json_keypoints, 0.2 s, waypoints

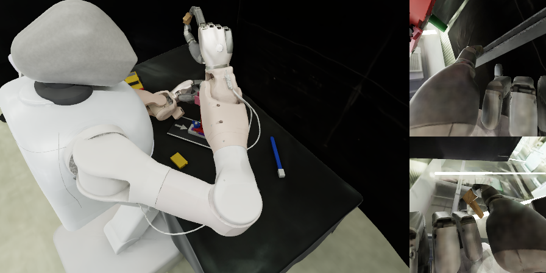R 382 4 546, 15 98 9, -42 15 -90, 23, tips -44 -81 198, -42 -112 197, -22 -78 97, -3 -80 91, 16 -85 80. L 508 80 141, 57 -82 0, 82 57 -3, 40, tips -46 73 197, -45 122 197, -25 78 97, -3 80 93, 15 86 83. Camera -18 -594 950, 36 49 -79, 80 -61 -1
{"right": {"points": [363.9, -114.4, 534.5, 391.0, 0.5, 564.9, 373.1, 6.9, 526.6], "thumb": [-44.2, -81.2, 197.7], "index": [-41.8, -111.8, 196.9], "middle": [-21.8, -78.3, 97.3], "ring": [-2.6, -79.6, 90.7], "little": [15.7, -85.5, 80.2]}, "left": {"points": [440.3, 179.2, 140.4, 533.0, 97.3, 139.7, 483.8, 63.4, 141.4], "thumb": [-46.4, 72.9, 197.0], "index": [-44.7, 121.9, 197.5], "middle": [-24.6, 78.4, 97.5], "ring": [-2.9, 80.1, 93.4], "little": [15.0, 85.5, 82.9]}}

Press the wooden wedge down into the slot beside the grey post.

{"right": {"points": [345.4, -109.5, 538.3, 366.0, 7.5, 560.0, 358.1, 10.5, 533.9]}, "left": {"points": [440.1, 179.3, 140.1, 533.6, 98.0, 139.5, 483.0, 63.1, 141.1], "thumb": [-46.4, 73.1, 197.0], "index": [-44.5, 121.3, 197.4], "middle": [-24.7, 78.4, 97.4]}}
